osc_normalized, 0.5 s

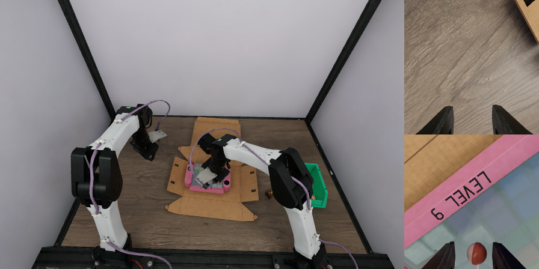R 312 2 41, 1 13 -99, 65 75 10, 27. L 364 269 128, 5 -5 -100, -64 -77 1, 28. Camera -130 48 804, 68 0 -73, 2 -100 1

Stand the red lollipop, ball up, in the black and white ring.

[0.008, -0.124, 0.312, -0.003, 0.016, -0.284, 0.36, 0.000, 0.000, 0.000, 0.000, 0.000, 0.000, 0.36]
